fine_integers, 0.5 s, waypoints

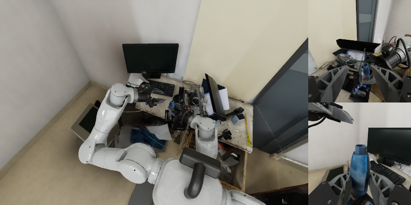R 406 200 271, 37 90 -21, 92 -38 0, 28. L 383 252 375, 59 -74 -34, -78 -63 0, 45. Camera -104 84 1028, 53 24 -81, 42 -91 0
40633,19962,27088,-16738,-11192,-13507,2806,38305,25152,37483,20056,-9612,14132,4549

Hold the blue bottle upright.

40548,20023,27143,-16684,-11196,-13513,0,43267,26328,37483,19671,-7276,14936,4608
